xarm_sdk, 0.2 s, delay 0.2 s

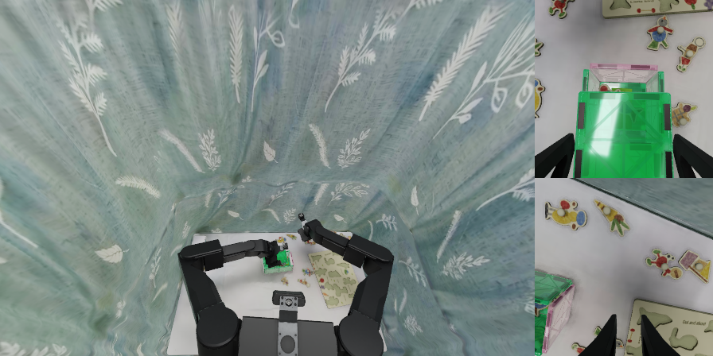R 501 -129 148, 15 7 -99, 43 -90 0, 19. L 391 15 123, 9 -53 -84, -98 -19 1, 76. Camera -60 57 1300, 65 3 -76, 5 -100 0
right.set_servo_cartesian([500.9, -128.8, 148.0, -179.9, -9.7, 25.8])
right.set_gripper_position(157)
left.set_servo_cartesian([391.1, 14.6, 122.9, 179.1, -32.8, -78.4])
left.set_gripper_position(647)

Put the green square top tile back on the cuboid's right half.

right.set_servo_cartesian([501.3, -130.0, 148.4, -179.9, -9.6, 25.5])
right.set_gripper_position(155)
left.set_servo_cartesian([393.2, 8.9, 128.0, 180.0, -33.0, -79.5])
left.set_gripper_position(554)
